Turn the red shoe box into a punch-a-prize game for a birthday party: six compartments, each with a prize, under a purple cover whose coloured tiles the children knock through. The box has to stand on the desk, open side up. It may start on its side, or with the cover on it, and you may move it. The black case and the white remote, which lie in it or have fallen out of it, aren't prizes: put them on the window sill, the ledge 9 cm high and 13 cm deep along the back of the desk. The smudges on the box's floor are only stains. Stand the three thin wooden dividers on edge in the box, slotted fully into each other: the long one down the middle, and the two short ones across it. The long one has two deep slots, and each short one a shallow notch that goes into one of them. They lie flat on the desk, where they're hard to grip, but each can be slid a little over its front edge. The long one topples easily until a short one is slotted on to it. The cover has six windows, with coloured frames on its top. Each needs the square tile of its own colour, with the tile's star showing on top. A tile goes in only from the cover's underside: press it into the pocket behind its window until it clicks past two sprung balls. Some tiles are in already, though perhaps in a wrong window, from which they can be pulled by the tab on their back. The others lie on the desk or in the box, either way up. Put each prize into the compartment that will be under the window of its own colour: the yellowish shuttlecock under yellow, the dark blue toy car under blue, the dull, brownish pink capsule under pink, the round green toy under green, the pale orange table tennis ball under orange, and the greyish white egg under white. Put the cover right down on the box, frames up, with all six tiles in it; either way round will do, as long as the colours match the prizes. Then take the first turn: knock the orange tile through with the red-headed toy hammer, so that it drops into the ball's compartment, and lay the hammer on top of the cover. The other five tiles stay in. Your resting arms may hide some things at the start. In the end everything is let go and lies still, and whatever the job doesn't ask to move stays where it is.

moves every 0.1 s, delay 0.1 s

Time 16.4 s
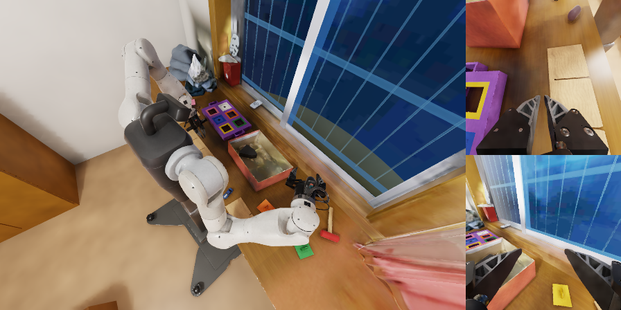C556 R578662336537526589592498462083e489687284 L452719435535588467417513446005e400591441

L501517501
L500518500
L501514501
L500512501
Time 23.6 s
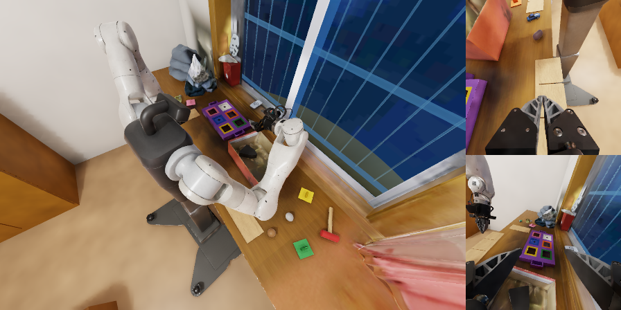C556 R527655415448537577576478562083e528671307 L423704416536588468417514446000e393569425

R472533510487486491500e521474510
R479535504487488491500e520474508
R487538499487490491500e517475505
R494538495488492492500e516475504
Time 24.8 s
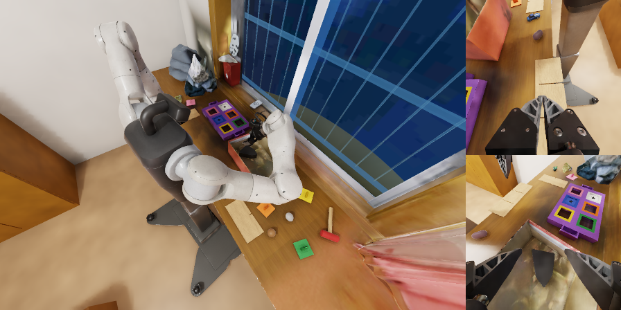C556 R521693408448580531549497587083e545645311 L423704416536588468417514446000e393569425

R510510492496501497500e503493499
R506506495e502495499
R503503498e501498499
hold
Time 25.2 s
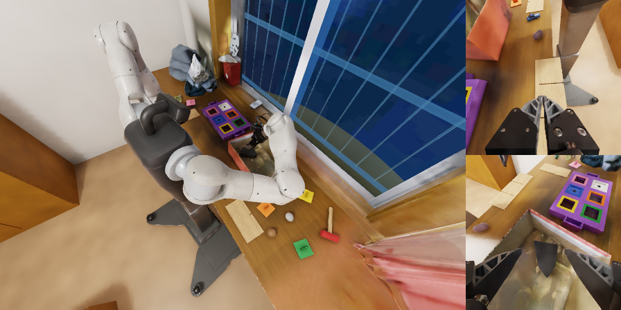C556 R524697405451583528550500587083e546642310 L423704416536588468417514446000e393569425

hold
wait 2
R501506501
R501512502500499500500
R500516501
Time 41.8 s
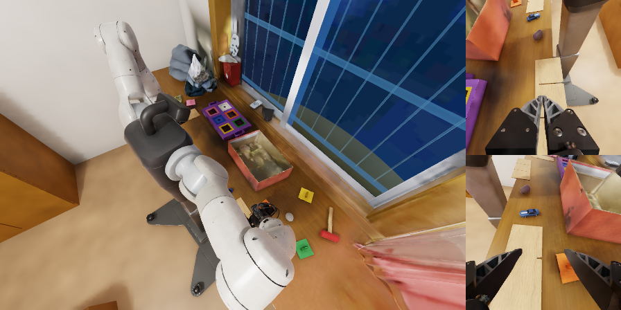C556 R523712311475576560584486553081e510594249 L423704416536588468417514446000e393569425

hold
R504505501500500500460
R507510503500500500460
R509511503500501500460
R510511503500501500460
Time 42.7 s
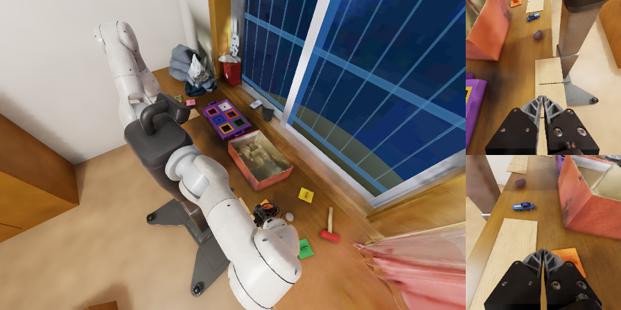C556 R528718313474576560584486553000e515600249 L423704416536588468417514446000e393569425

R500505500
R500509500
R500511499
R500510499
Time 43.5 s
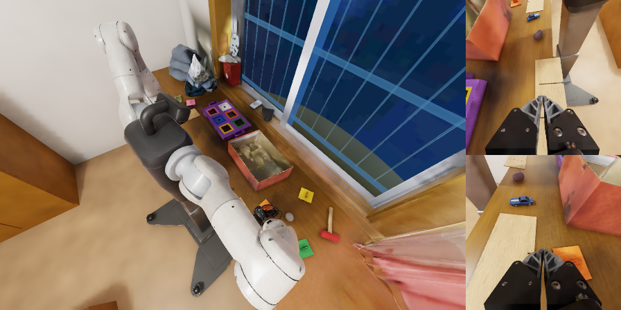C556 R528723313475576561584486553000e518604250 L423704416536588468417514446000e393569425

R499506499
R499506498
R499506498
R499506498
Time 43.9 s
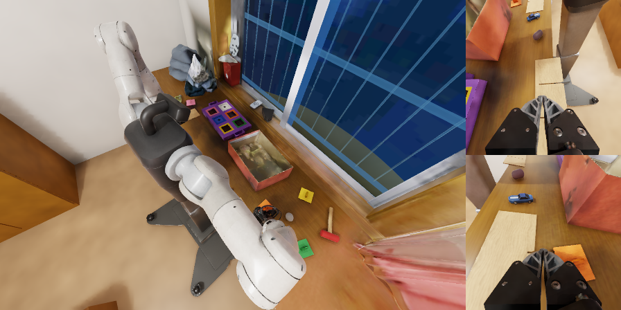C556 R528726313475576560584486553000e519605250 L423704416536588468417514446000e393569425

R499505499
R499505499
R499505499
R498505499
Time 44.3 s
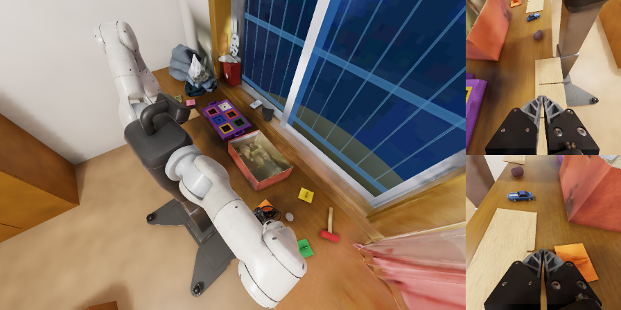C556 R528727313475576560584486553000e520607251 L423704416536588468417514446000e393569425

R498505498
R499505498
R499505498
R499505499
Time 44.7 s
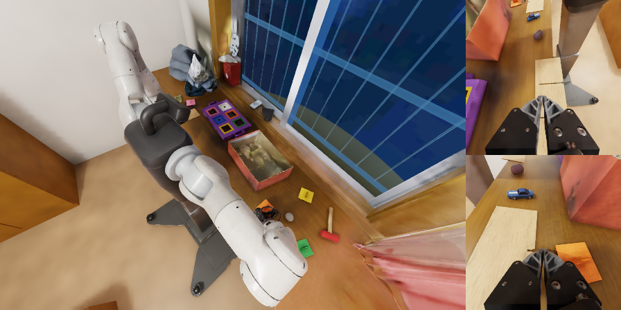C556 R528729313475576560584486553000e521608251 L423704416536588468417514446000e393569425

R499503499
R499501499
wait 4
R499501499
R499502499
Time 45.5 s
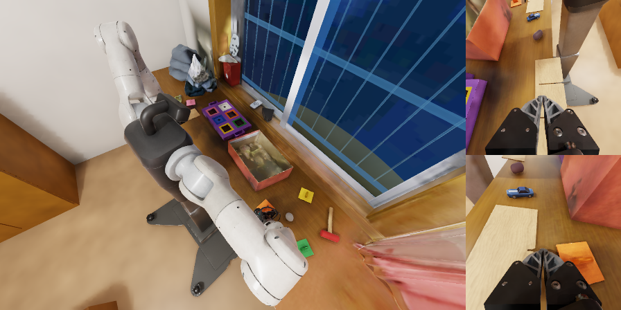C556 R528730313475576560584486553000e521608251 L423704416536588468417514446000e393569425

hold
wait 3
R499500499
R497499498
R492500495
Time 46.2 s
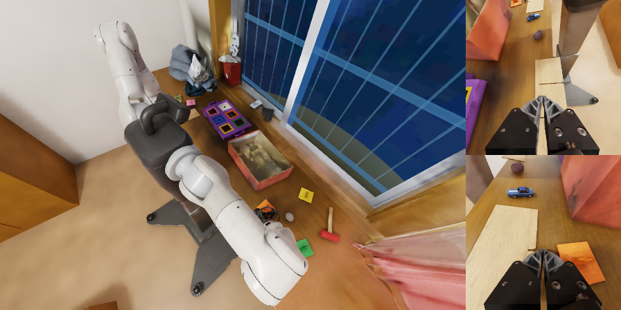C556 R528730313475576560584486553000e521608251 L423704416536588468417514446000e393569425

R488500493
R486500492
R486500492
R485500491
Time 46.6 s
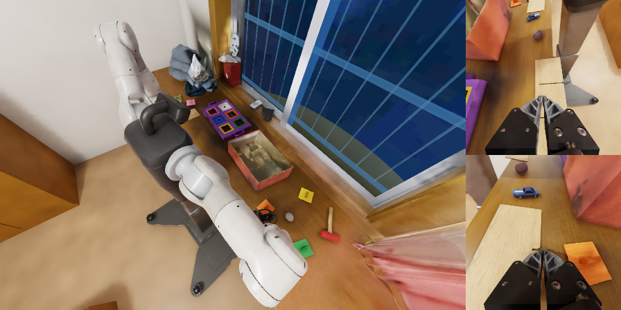C556 R524730310475576561584485553000e520607251 L423704416536588468417514446000e393569425

R485500491
R484500491
R485500491
R485500491
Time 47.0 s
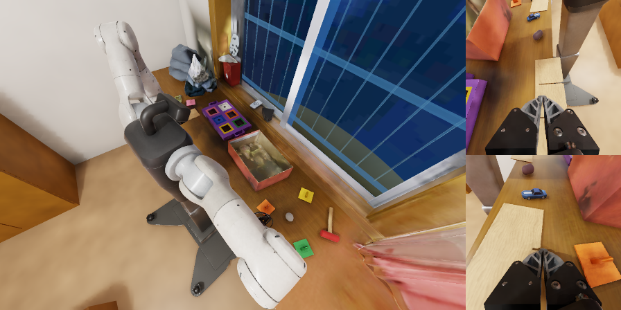C556 R519730307475576561584485553000e519605251 L423704416536588468417514446000e393569425

R485500491
R484500491
R484500491
R485500491
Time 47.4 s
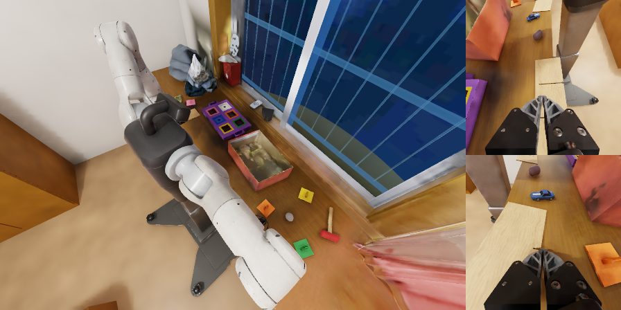C556 R514730304475576561584485553000e518604250 L423704416536588468417514446000e393569425

R485500491
R485500491
R490500494
R496494498
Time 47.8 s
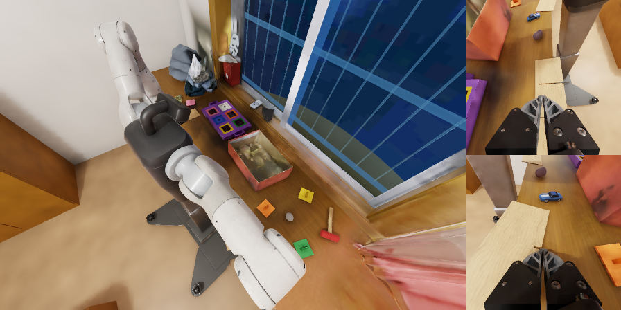C556 R509730301475576561584485553000e517602250 L423704416536588468417514446000e393569425

R499488499
R500485502
R498485501
R496485500
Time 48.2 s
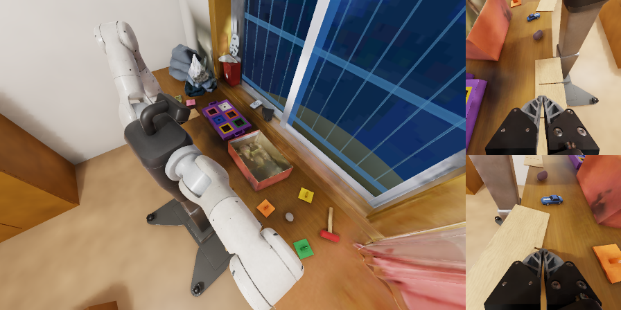C556 R508725300475576560584486553000e515598250 L423704416536588468417514446000e393569425

R495485499
R495485500
R496485500
R496485499
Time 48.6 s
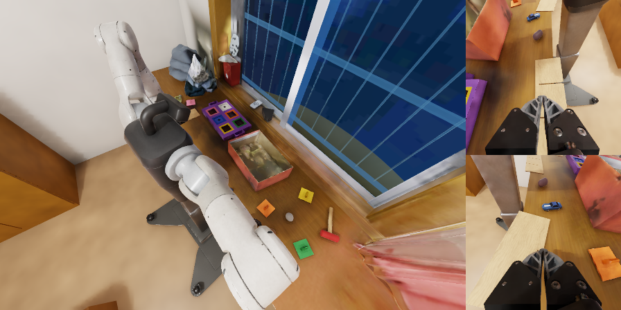C556 R506719299475576560584486553000e511593250 L423704416536588468417514446000e393569425

R495485499
R495486499
R494486499
R493487498
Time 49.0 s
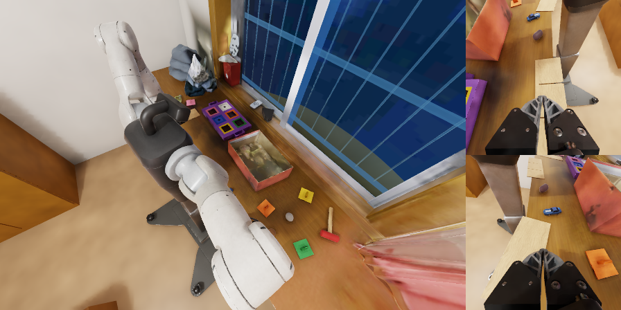C556 R505714298475576560584486553000e507587251 L423704416536588468417514446000e393569425

R492487497
R492487497
R492487497
R492487497
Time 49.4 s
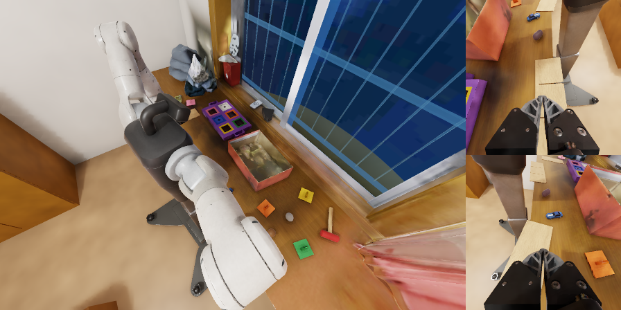C556 R502710296475576560584486553000e504583252 L423704416536588468417514446000e393569425

R492487497
R492487497
R494492499
R498497501
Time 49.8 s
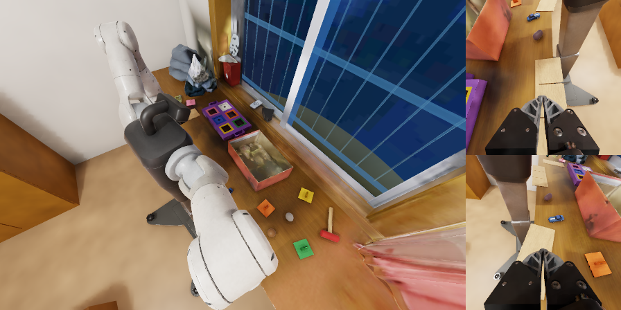C556 R499705294475576560584486553000e500579253 L423704416536588468417514446000e393569425

R499499502
R500499502
R500499502
R500499502
R500499502
R500499502
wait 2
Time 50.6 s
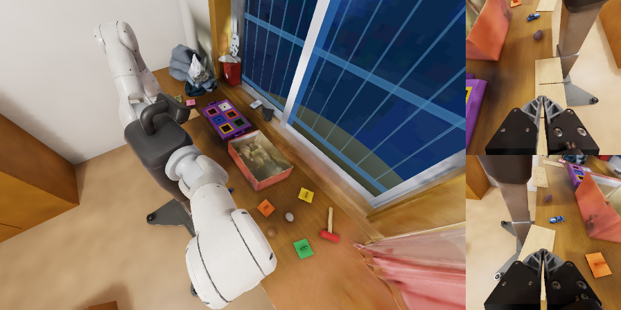C556 R499705295475576560584486553000e499578253 L423704416536588468417514446000e393569425

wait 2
R502501498499501500500e498499500
R506503490496505499500e494498499
R512506479493510498500e488498498
R516509467489515499500e482498496
R519510456487519500500e477499494
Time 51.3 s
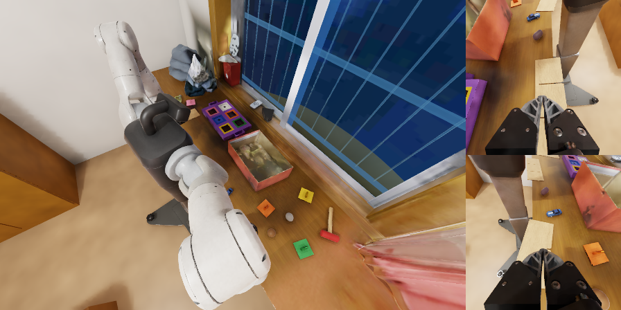C556 R503707287483582555590490542000e494577252 L423704416536588468417514446000e393569425

R517509449486524500500e472500493
R511509442486529502500e466501493
R500508440487534505500e462504492
R489507442490538508500e458507493
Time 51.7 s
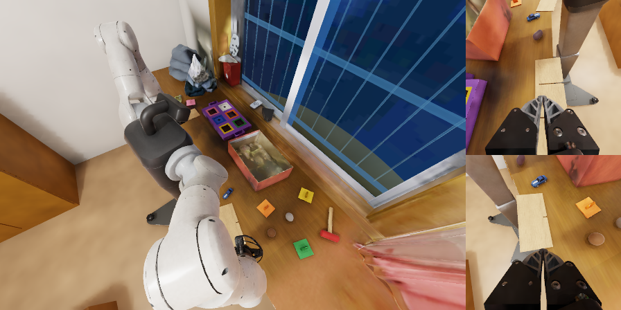C556 R507710268497590544599498511000e484577250 L423704416536588468417514446000e393569425

R476507450495541510500e456511493
R466509461500544512500e454515494
R458511476506546514500e452520496
R455512494512547515500e452524498
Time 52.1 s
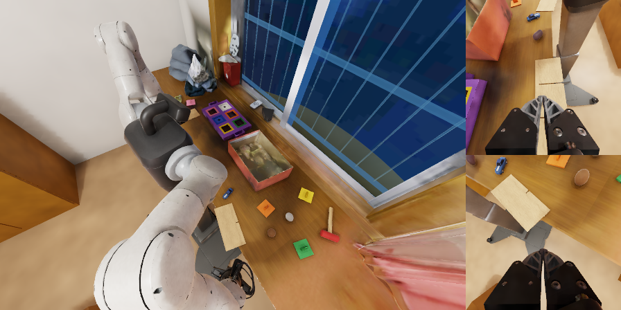C556 R496713250506592538587514452000e466582248 L423704416536588468417514446000e393569425

R456511511518547514500e453527500
R461510527524546512500e455530503
R470507536528544510500e458532505
R481503541531542508500e462534507
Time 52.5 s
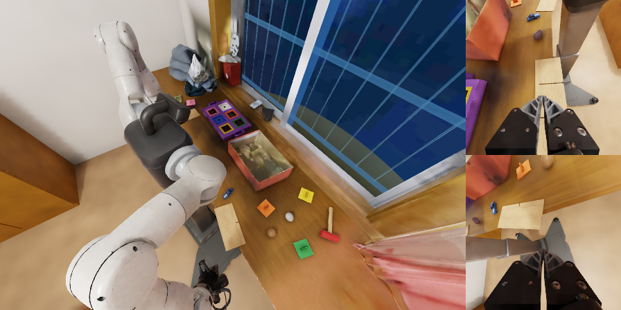C556 R479716259523578558527552419000e446594249 L423704416536588468417514446000e393569425

R490499541533539505500e466534509
R497496538533536503500e469534511
R502494531530533501500e473531512
R505492524527529499500e478527512
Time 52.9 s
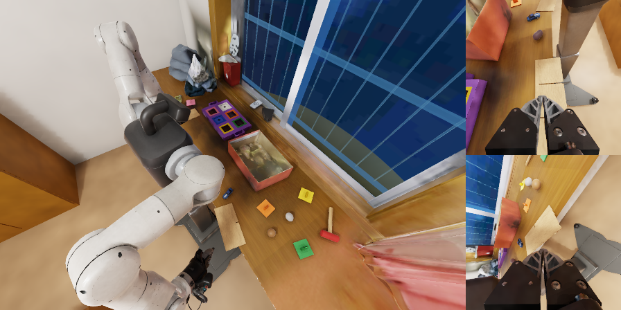C556 R478713274555549567487585449000e433606253 L423704416536588468417514446000e393569425

R504493517524524499500e482524511
R504495511520520499500e486520510
R503497507514514499500e491515507
R500499504508508499500e495509504
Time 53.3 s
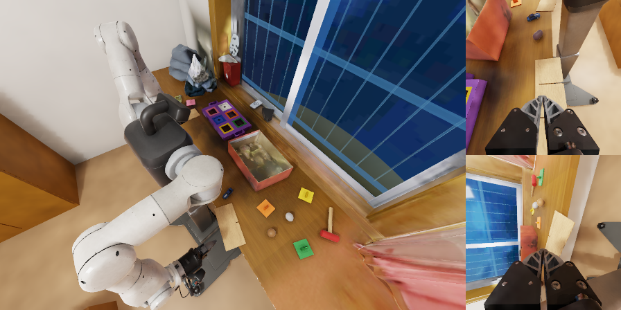C556 R480710279575529560478596480000e427614257 L423704416536588468417514446000e393569425

R499500501503503500500e498504502
hold
hold
hold
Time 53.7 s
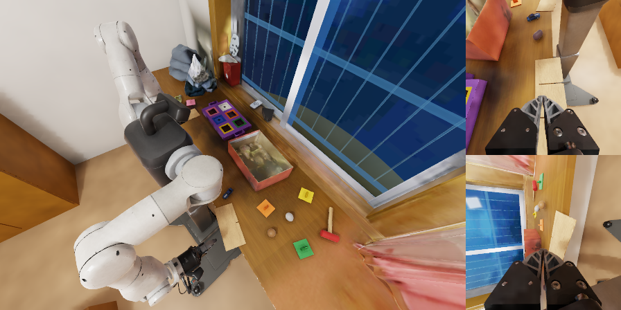C556 R480710279576527558478596484000e426616258 L423704416536588468417514446000e393569425

hold
R500507501500500500536
R501512503500500500536
R502515504500500500527
R502515505500500500508
R501510503
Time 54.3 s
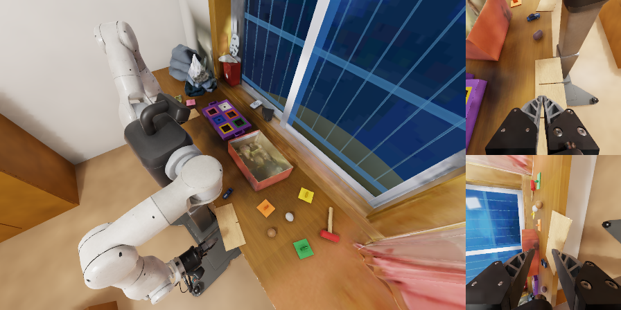C556 R481714280577528558478596483035e426619257 L423704416536588468417514446000e393569425

R501509503
R501512503
R502515505
R502516505
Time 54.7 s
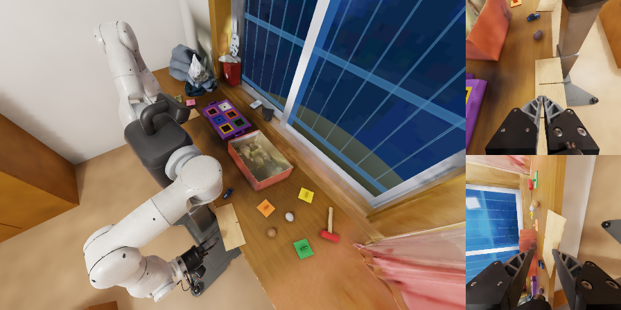C556 R481718281577528558478596483036e426624257 L423704416536588468417514446000e393569425

R502515505
R502515505
R501510503
R503508505
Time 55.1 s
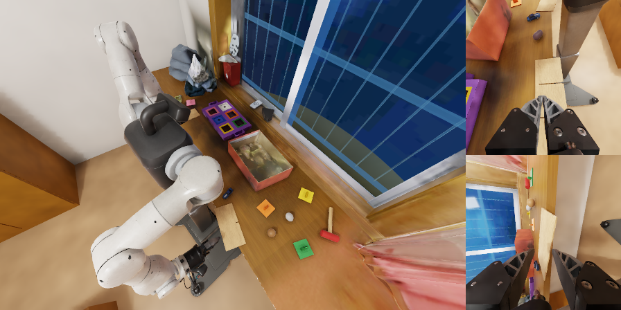C556 R482724283577527558478596484036e427629257 L423704416536588468417514446000e393569425

R506509507
R508511509
R508511508
R507510508e498511504
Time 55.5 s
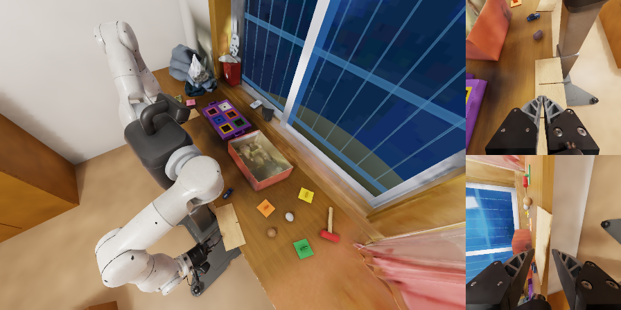C556 R485728285577528558478596483036e427632258 L423704416536588468417514446000e393569425

R509505508e498507504
R512501508
R514499510
R512499509
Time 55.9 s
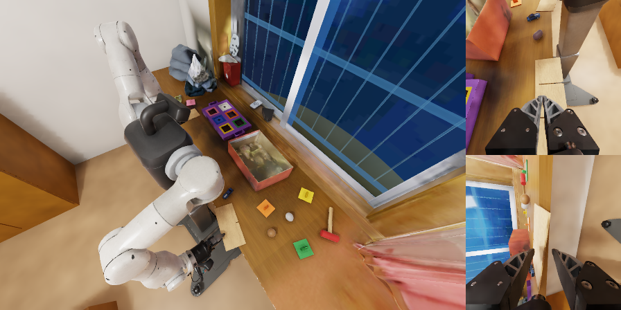C556 R489730289576528558477596483036e427634259 L423704416536588468417514446000e393569425

R507499505500501499464
R503499502500501499464
R501499501501501500478
R501500501500500500492
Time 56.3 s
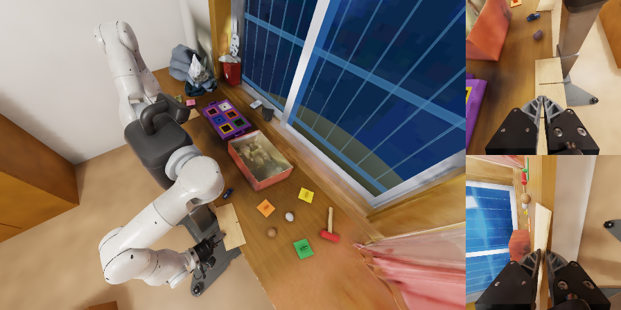C556 R490729290577528558478596484008e426635259 L423704416536588468417514446000e393569425

R501500501500500500493
R500501500500500500493
R500497500
R500492500
R500488500
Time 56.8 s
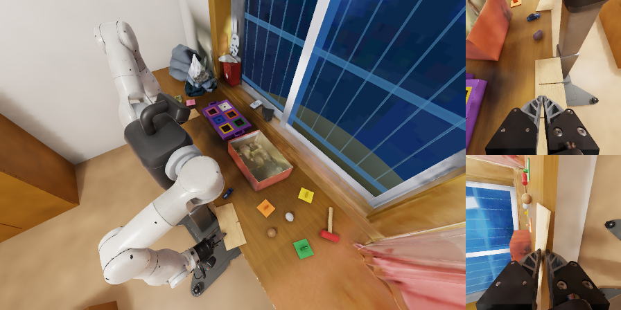C556 R491728290577527558478596484007e426634259 L423704416536588468417514446000e393569425

R499487500
R499486500
R499486499
R500485499
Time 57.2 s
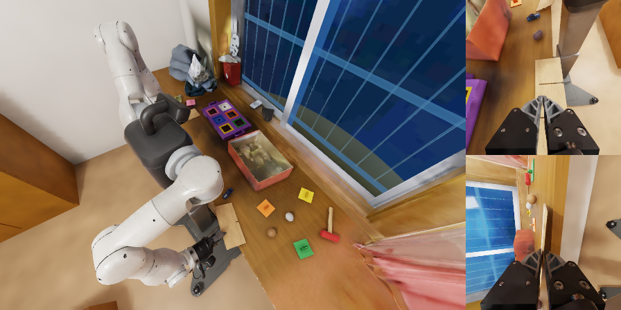C556 R490723290577527558478596484003e425629259 L423704416536588468417514446000e393569425

R500484500
R501484500
R501484500
R501484500
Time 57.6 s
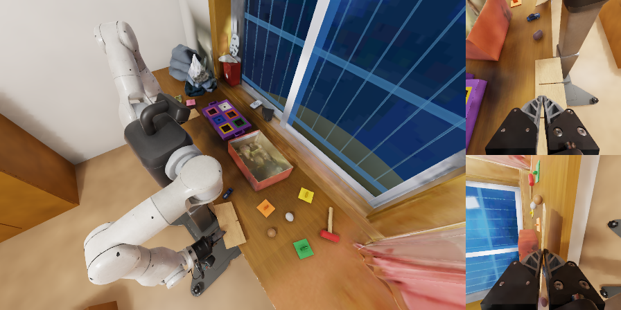C556 R490717290577528558478596483003e424623259 L423704416536588468417514446000e393569425

R500484500
R500484500
R500490500
R501496500
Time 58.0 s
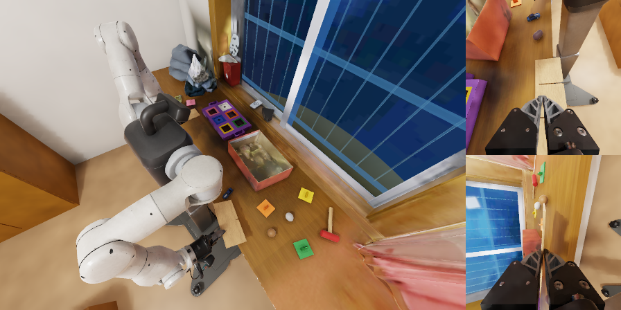C556 R490711290577528558478596483003e424617260 L423704416536588468417514446000e393570425

hold
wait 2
L502502498499500499500e500503503
L507505492497501497500e497509509
L512510484495501493500e492519516
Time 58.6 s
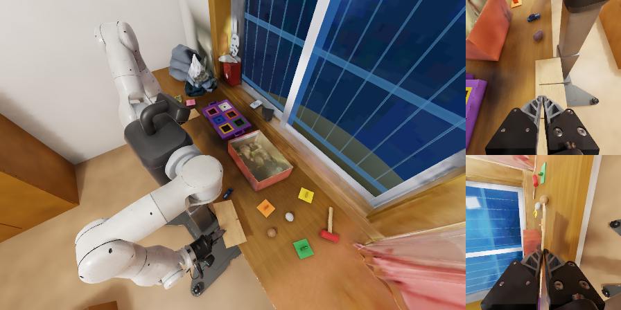C556 R490711290577528558478596483003e424617260 L423705416537587467417515446000e393571426

L518513477493501488500e487529522
L521513470491500485500e483538525
L524511466489498482500e478545524
L525508463488496480500e473553521
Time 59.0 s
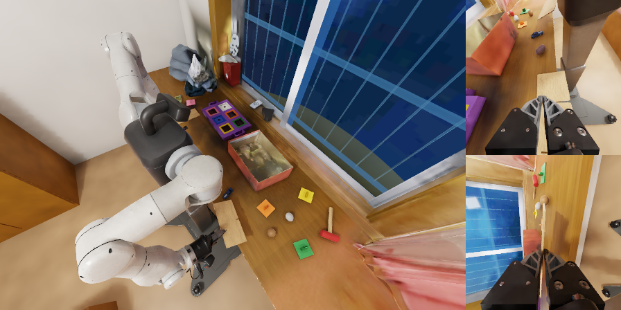C556 R490711290577527558478596484003e424617260 L433710403555571457422526444000e385586434

L524505463488492478500e468557514
L523499466488488478500e464559506
L518495471488485479500e461557495
L513491478489483480500e459553486
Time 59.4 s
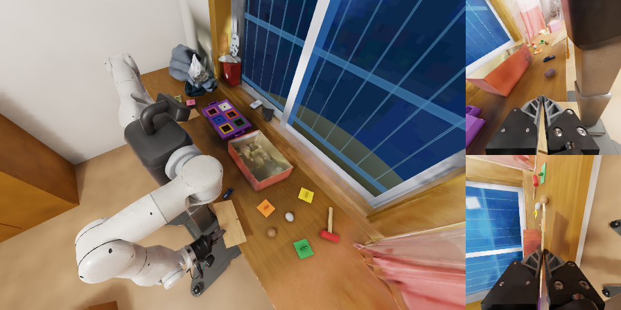C556 R490711290577527558478596484003e424617260 L443709389580542458442538428000e371608437

L506490484491481482500e459547477
L500489490493479484500e461540470
L493489495494479487500e463531465
L489490498495480490500e468523464
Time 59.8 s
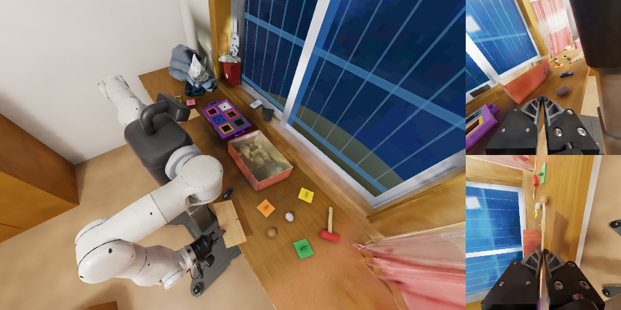C556 R490711290577527558478596484003e424617260 L444704385596518477472540413000e357624428

L487492500496483492500e472516464
L484495501497485495500e478509468
L488497501499489497500e485506477
L493498500500493498500e492503486
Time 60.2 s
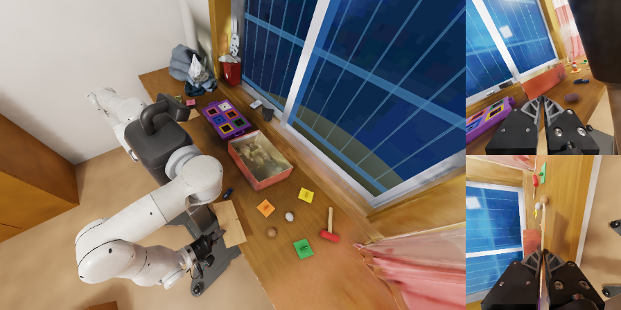C556 R490711290577527558478596484003e424617260 L439701385600506501499537407000e347630415

L497499501e497501494
hold
hold
hold
